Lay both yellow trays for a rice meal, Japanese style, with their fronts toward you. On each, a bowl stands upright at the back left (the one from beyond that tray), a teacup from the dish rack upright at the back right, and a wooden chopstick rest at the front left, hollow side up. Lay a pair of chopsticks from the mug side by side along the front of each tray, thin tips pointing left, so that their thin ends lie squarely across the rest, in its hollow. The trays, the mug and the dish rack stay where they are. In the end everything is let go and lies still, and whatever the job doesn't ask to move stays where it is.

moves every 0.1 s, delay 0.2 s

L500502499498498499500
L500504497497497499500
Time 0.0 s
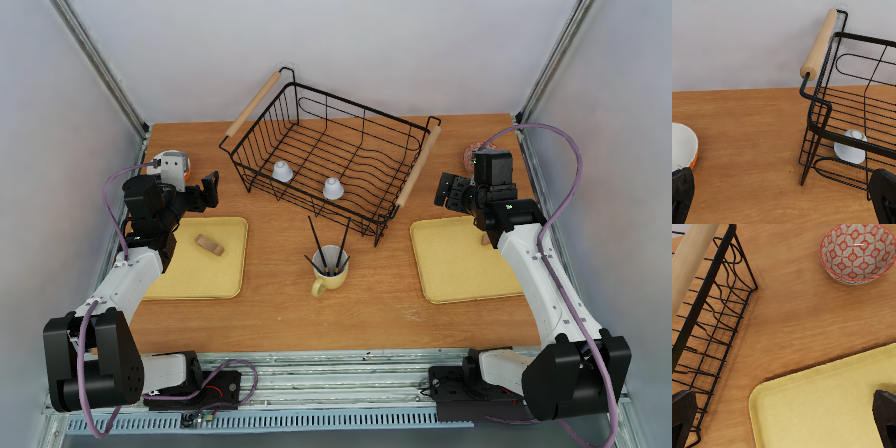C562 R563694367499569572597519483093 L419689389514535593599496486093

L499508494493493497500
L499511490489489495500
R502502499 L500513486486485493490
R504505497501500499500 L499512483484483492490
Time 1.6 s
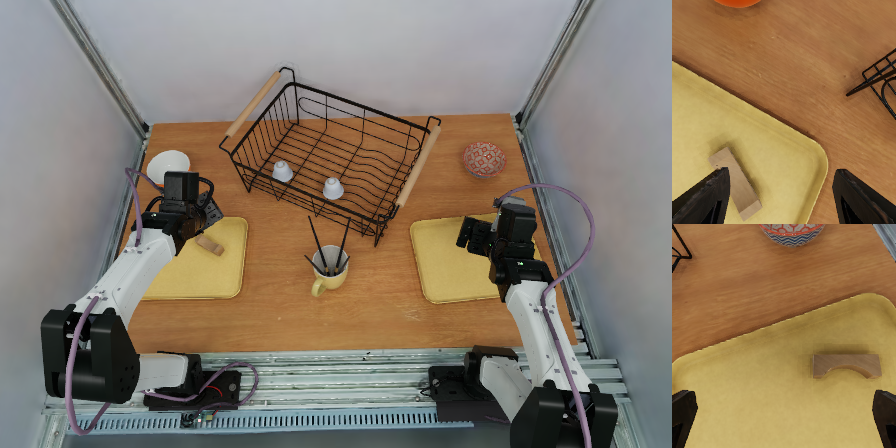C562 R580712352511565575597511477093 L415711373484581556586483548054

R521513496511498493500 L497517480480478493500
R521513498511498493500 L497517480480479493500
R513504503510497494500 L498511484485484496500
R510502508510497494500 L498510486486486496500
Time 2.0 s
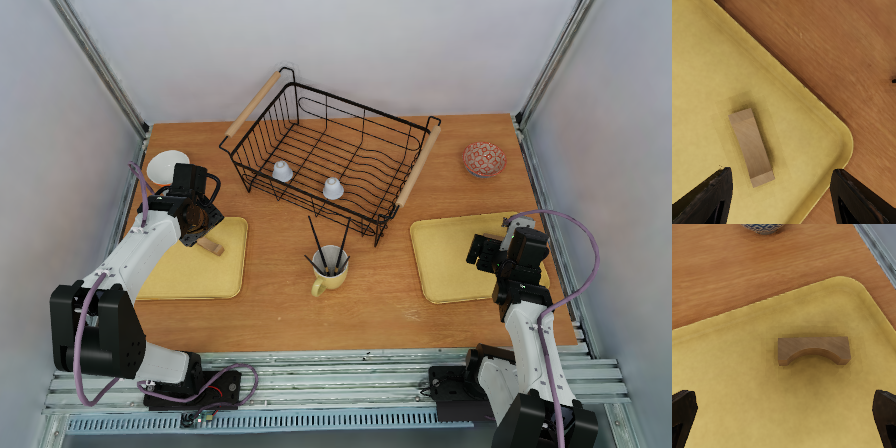C562 R587721347515562577596508475093 L414719367482592536573488567053

R509500512511497494500 L499509488488487495500
R510506510509498494500 L499508491488487495500
R508503509508499495500 L500506492491490496500
R507498511508498495500 L498505493492491496500
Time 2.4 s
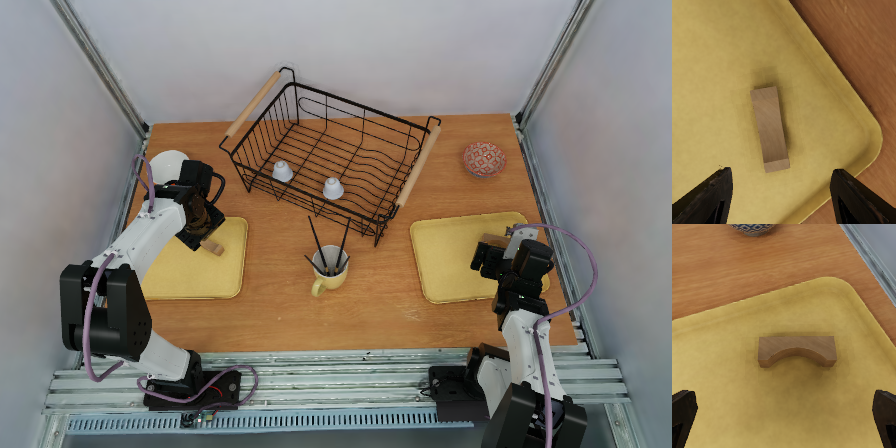C562 R591725347517557580597506476093 L413724364482596521564495577053

R506494512509499496500 L498504494493492497500
R506495512508499496500 L497504496493492497500
R505497511507499496500 L498504497493493497500
R505497510506499496500 L498503496493494497500
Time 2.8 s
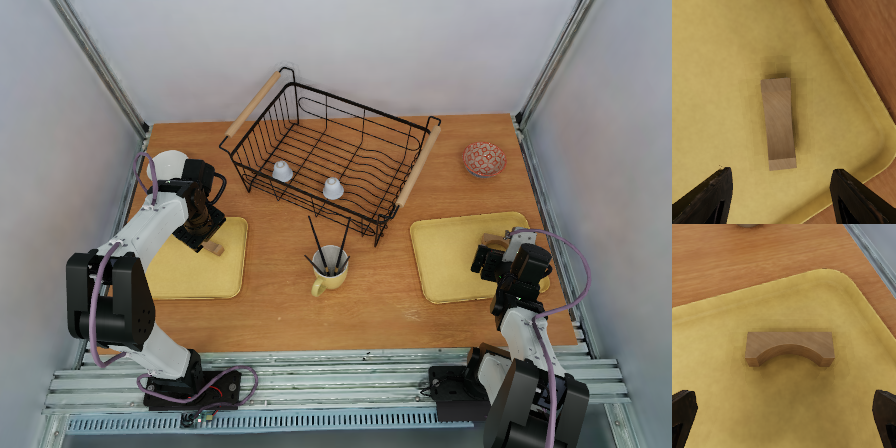C562 R592730348518556581597504476093 L413727362483598514557498582053

R505496509507499497500 L498503497494494497500
R505496509506500497500 L498504497495495498500
R504495508506500497500 L499503497496496498500
R503493507505499497500 L499500497497497499500
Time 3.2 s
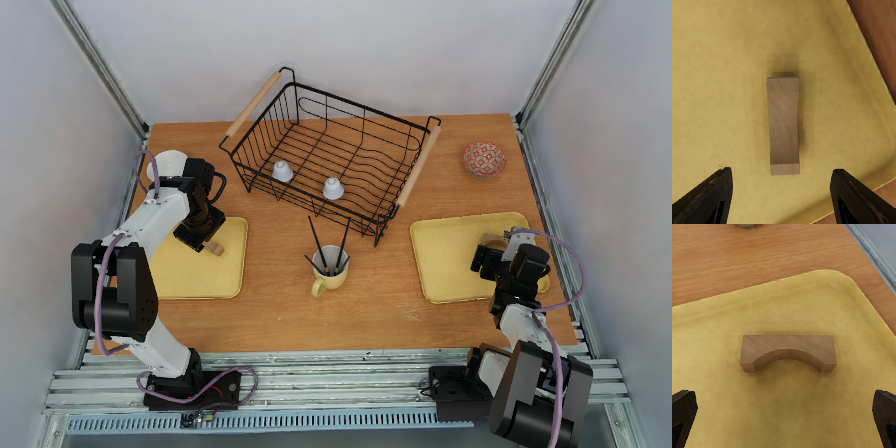C562 R593732350518555582597504476093 L413730362485598509553501584053

R502492505505499498500 L499498497497498499500
R501493504504499498500 L499497497497498499500
R501493503504500498500 L499497497497498499500
R501494503504500498500 L499497497498498499500
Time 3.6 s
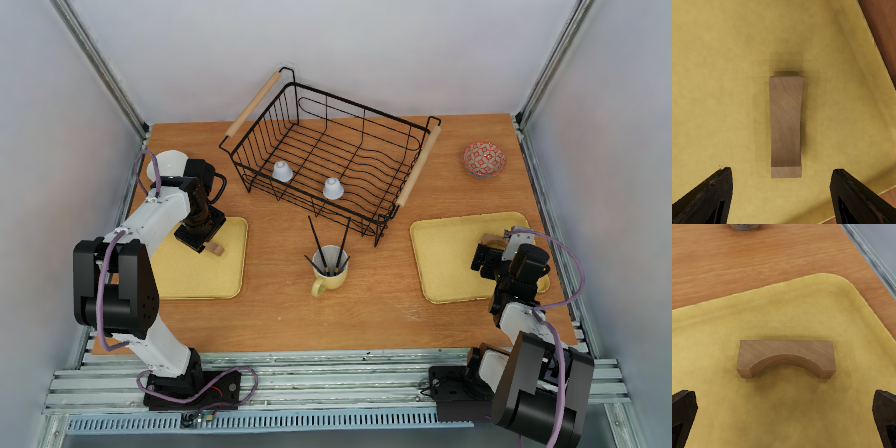C562 R594732351518554582597503476093 L413731361485599507552502585053

R501495503503500498500 L499497498
R501496502 L499498498
R501497501 L500498499
hold
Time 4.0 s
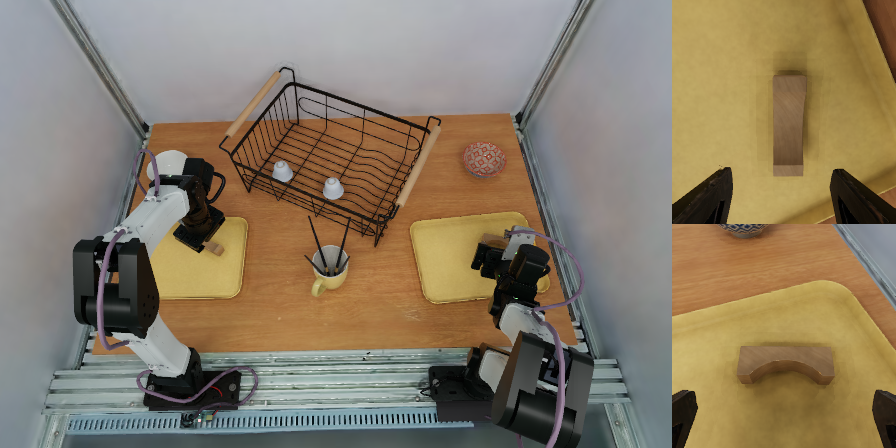C562 R594731351519551584597503476093 L412730361486599506551502586053

hold
hold
hold
hold
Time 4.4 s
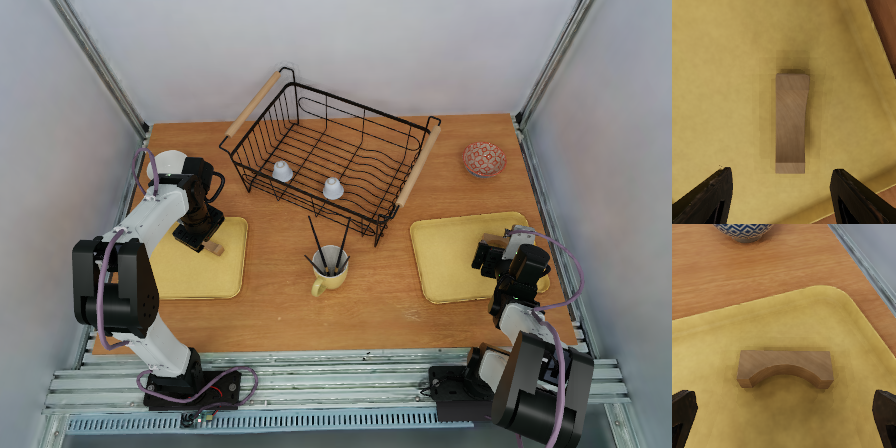C562 R594731352519550584597502477093 L412730361486599505551503586053

R501503503 L499505502
R501507505 L499508503
R503514512 L498517505499501500500
R505518516 L497524507
R505512515 L497521507
R505505516504501499500 L497521505
R505497518506501498500 L498519504
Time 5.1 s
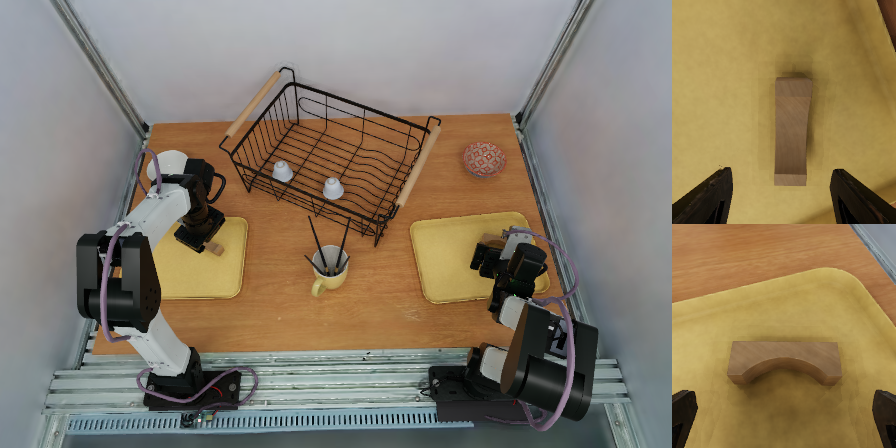C562 R595737353518555582597503476093 L412734361486599503550505587053

R505500518505501499500 L498521502
R504500516504501499500 L498519501
R504496516505501499500 L498517500
R504494517506501499500 L498514500
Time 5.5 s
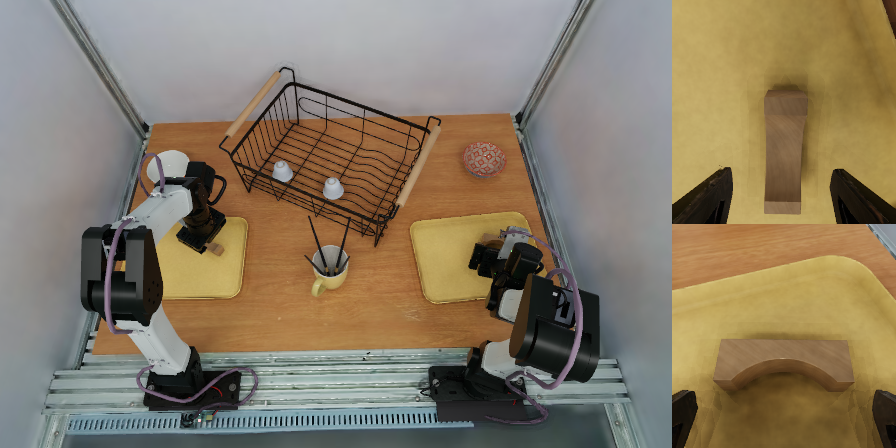C562 R595741355518555582597503476093 L411738363486599503549504587053

R505495517505501499500 L498515500
R505496517504501500500 L498515499
R504495516504501500500 L499515498
R504495515504501500500 L499514498
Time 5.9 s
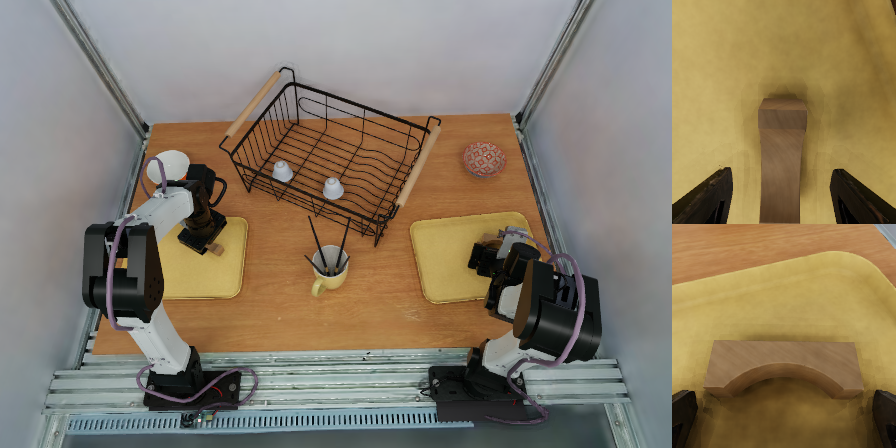C562 R596743357519554582597502477093 L410741364486599504549504587053

R503496513504501500500 L499511497
R502496511503501500500 L499509497
R502496509 L499507497
R501496508 L499507497
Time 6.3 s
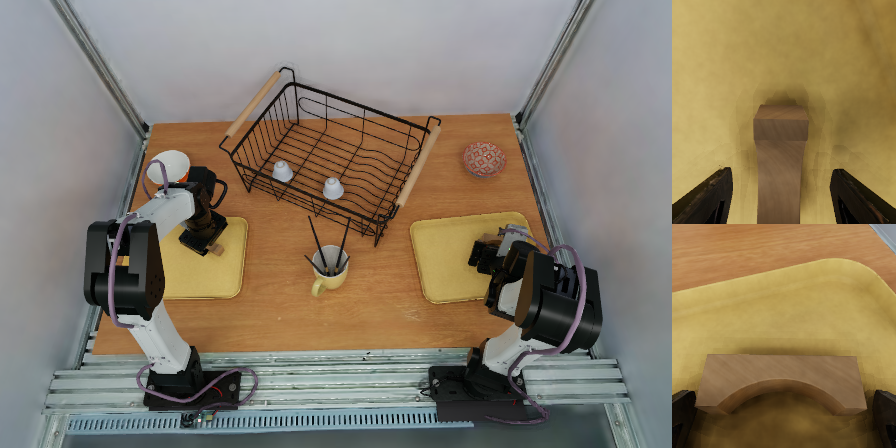C562 R596743359519552583597502477093 L410743364486599504550504587053

R501496508 L500507496
R501496508 L500506497
R501496507 L500503498
R501498504
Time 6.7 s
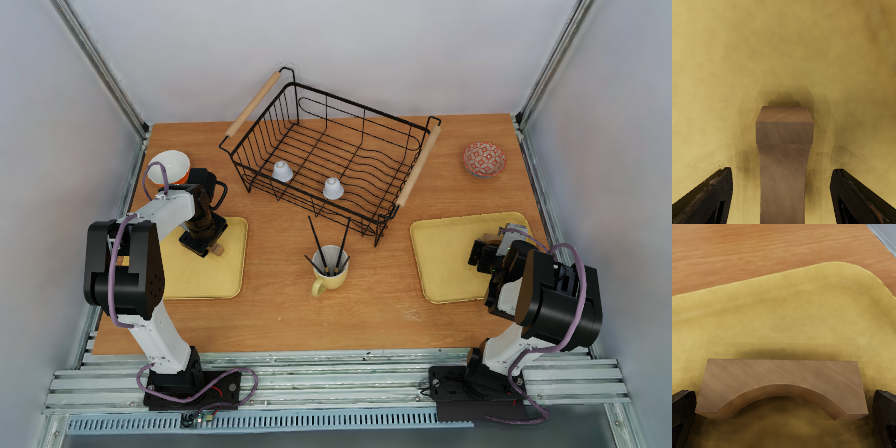C562 R596743360519552583597502477093 L410744363486599504550504586053

R501499502
hold
hold
hold
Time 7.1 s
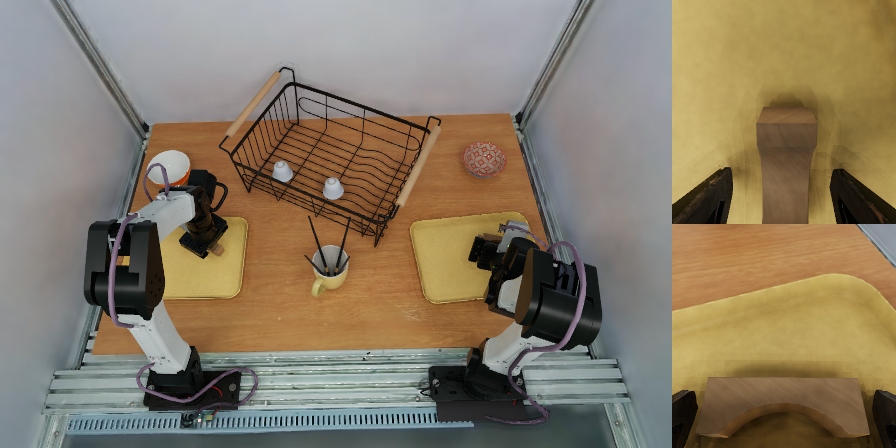C562 R597742361520551584597502476093 L410745363486599504551504586053

hold
R500501500500500500468 L500500500500500500460
R500502500500500500468 L500501500500500500460
R500501500500500500480 L500501500500500500475
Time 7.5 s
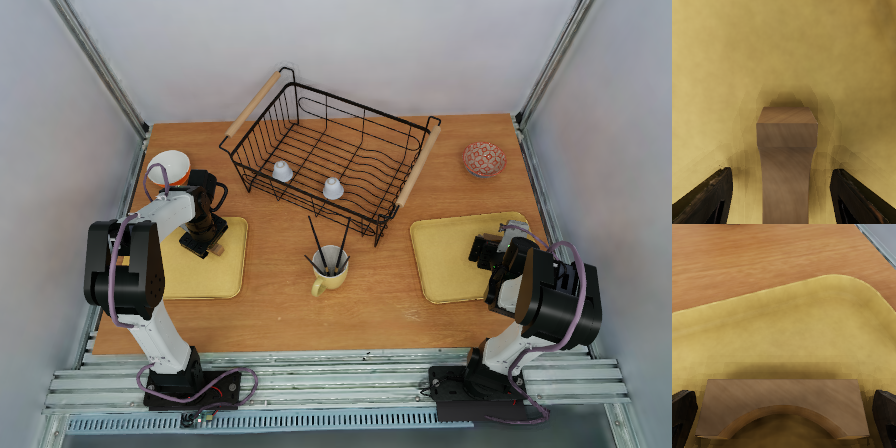C562 R597742361520551584597503476087 L410745363486599504551504586045

R500501500500500500490 L500500500500500500490
R500498500500500500490 L500499500500500500490
R500495501501500500490 L500497501501500500491
R500487501502500500490 L500492502502500500490
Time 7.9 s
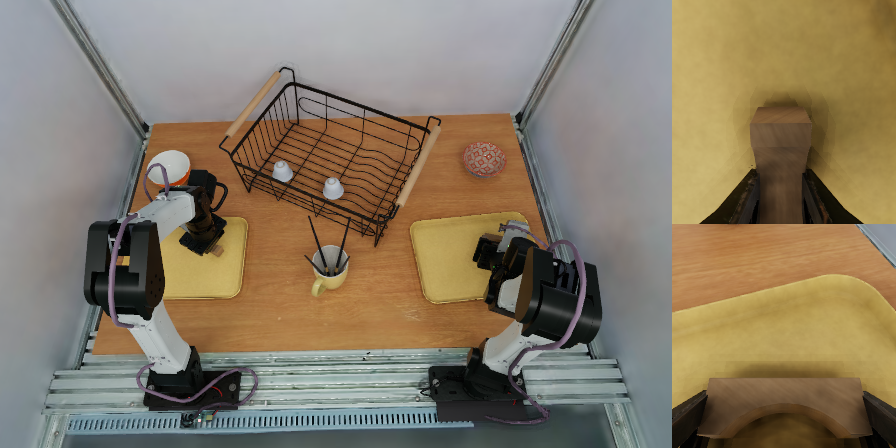C562 R597742361520551584597503476072 L410745363486599504551504586022

R500479502503501500490 L500487503504500500490
R499472501500503503490 L500480503504501500490
R498470500497506507490 L499473504505502500490
R495478494490509512490 L497467503505506500490
R492490487484512517490 L495464501503509500490
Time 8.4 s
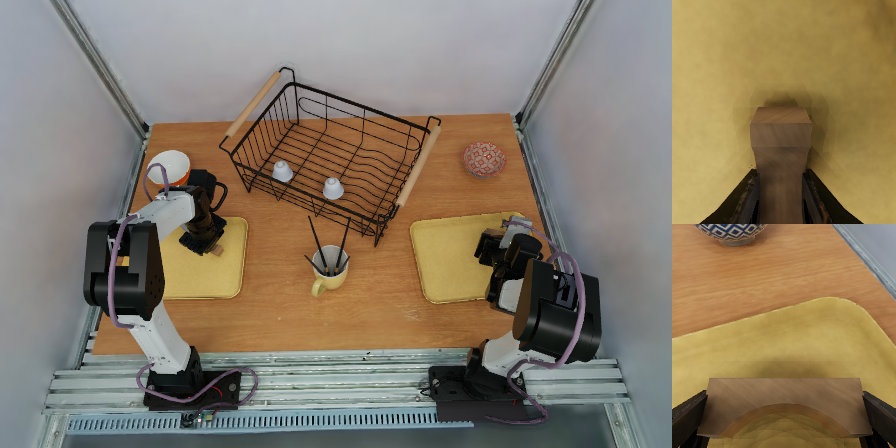C562 R597736363521548585597504475072 L410744363486599505551503586022

R488504479478514521490 L490465498502513500490
R485512473475515523490 L488466496502516501490
R484514470475516523490 L485470493502518501490
R483513468475516522490 L484473491502520501490
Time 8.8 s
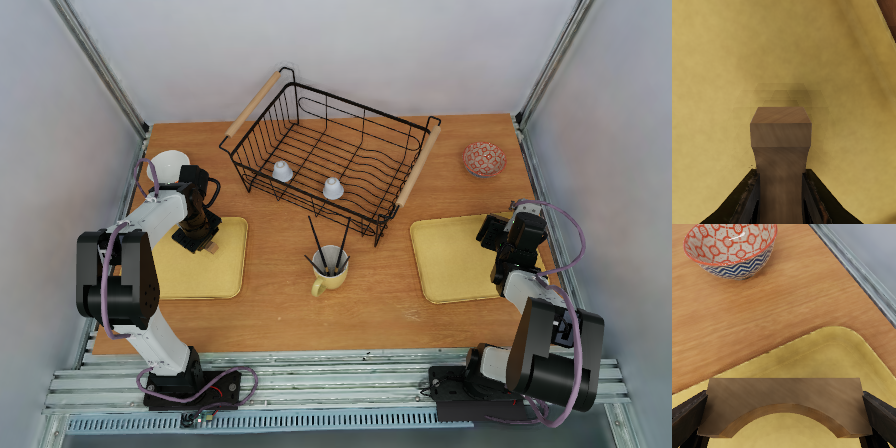C562 R594725364521555581593514466072 L408738363487599507558502582022

R483511467476516522490 L483478488501521500490
R482508468477516521490 L482484485499521500490
R482508467478517521490 L483488483498521501490
R481509468478516521490 L483489483499522501490
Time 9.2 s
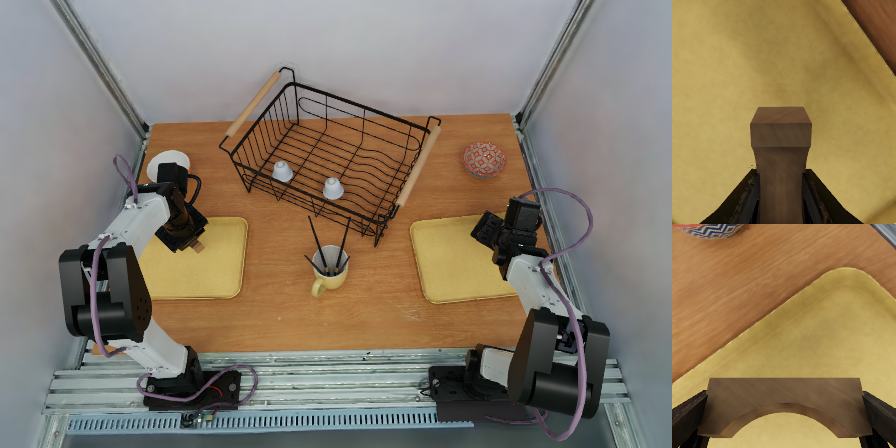C562 R589725360518573566584524451072 L403731361488599511570501572022

R481511467477516521490 L484490483500522500490
R479511467477516522490 L483490484500522500490
R476510468478515523490 L483491485500522500490
R474509468478515523490 L484493485500523500490
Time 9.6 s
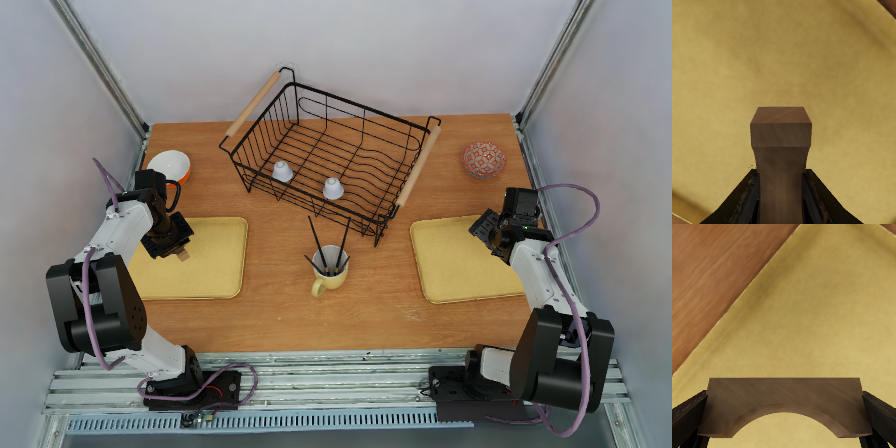C562 R584723355513585550570528435072 L396730356489599510581503558022

R474509468478514523490 L485495485500523500490
R473509468478514523490 L485496485500523500490
R473508468479514523490 L485497486501523500490
R473507468479515523490 L485498487501523500490
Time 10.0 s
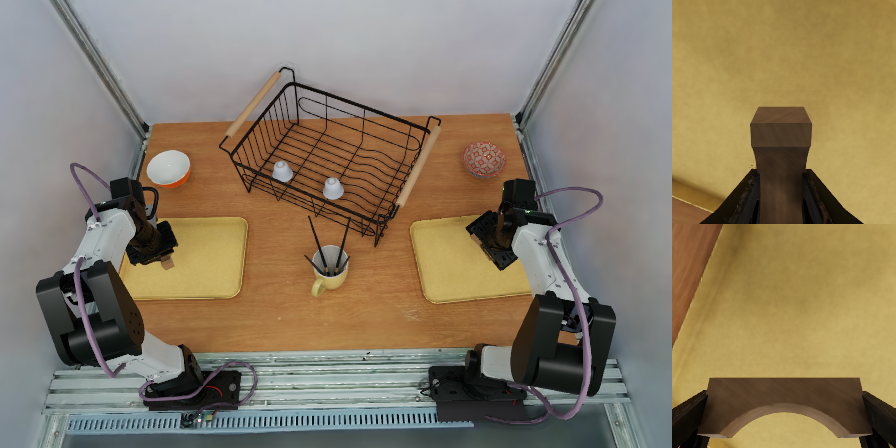C562 R579723350502594535555528421072 L390730352491599511590504543022

R474507469479515524490 L486500487501523500490
R474507470479515524490 L486501489502523500490
R475508471479515524490 L489505491502523500490
R476508471479516524490 L489507493503522500490
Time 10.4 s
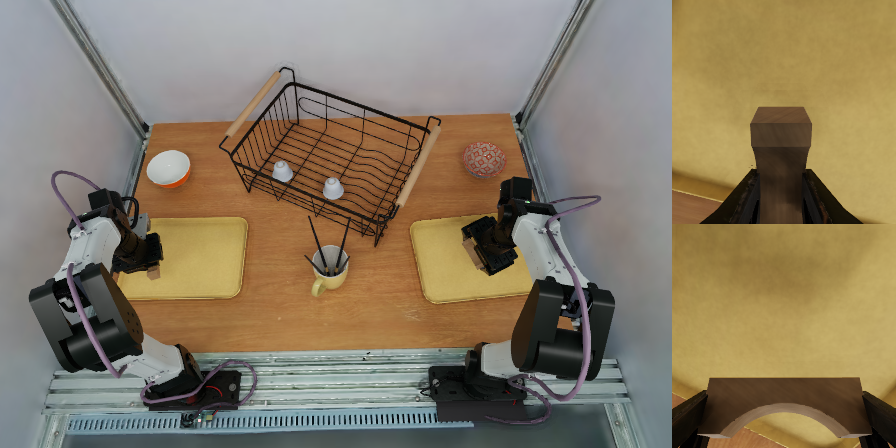C562 R572725346488597520540523411072 L385732347494599509596504526022

R478509473479516524490 L493509499504520500490
R479510475479516524490 L494511502504518500490
R482511478481514522490 L498512505504514500490
R484512481483513520490 L499512507503510500490
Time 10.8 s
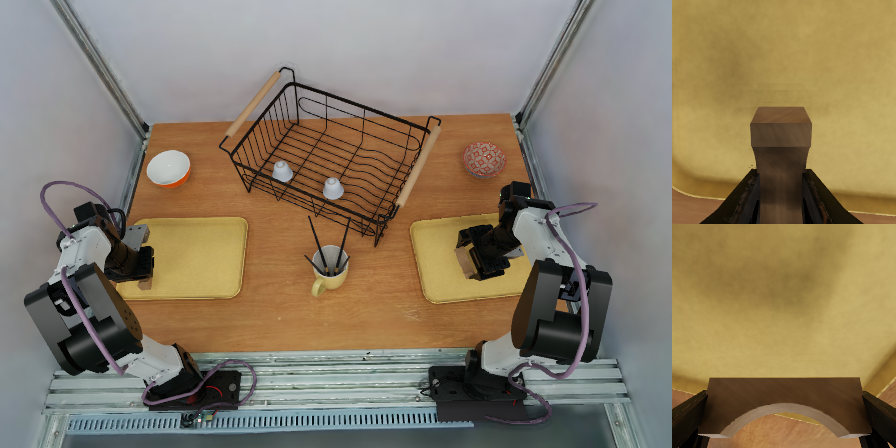C562 R568728342472596508524515404072 L382735342496599509600503509022

R487510483487510515490 L501511507503506500490
R489510484489507512490 L500509508503504499490
R491510484492505509490 L501508507503502499490
R492511484493504508490 L501507507503501499490
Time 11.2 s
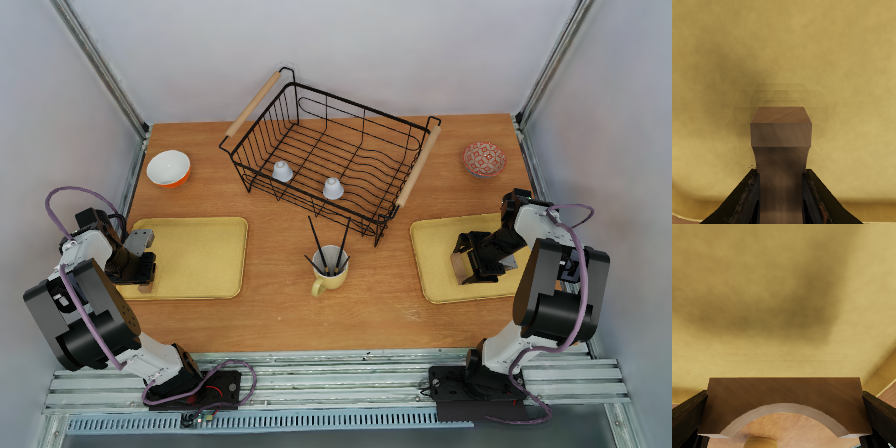C562 R565732341460592501513506401072 L382740342496599510600504500022

R493510484493503507490 L501506506503501499490
R493510485494503506490 L501506506503501499490
R493510485494502506490 L501506507503501499490
R493508484494502506490 L501505506503501499490
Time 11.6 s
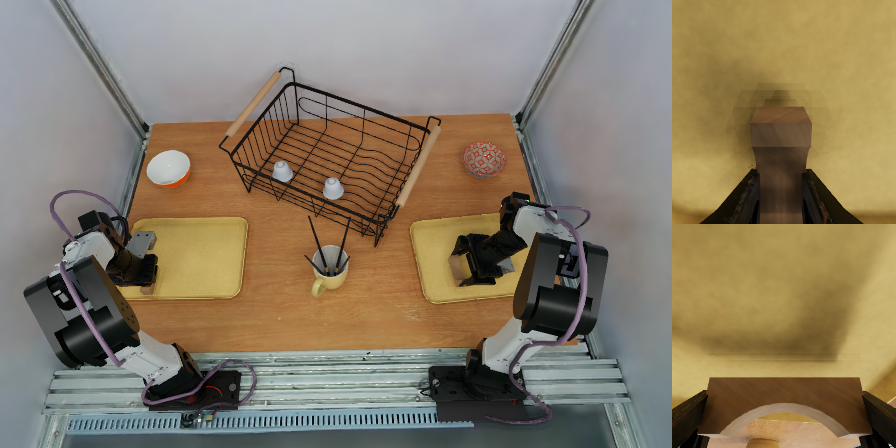C562 R565735341459591500511505401072 L382742342496599510600504499022

R493507484494502506490 L501503506503501499490
R493506484494502506490 L501502506503501499490
R493504484494502506490 L501501506503500499490
R493503484493502506490 L502501505
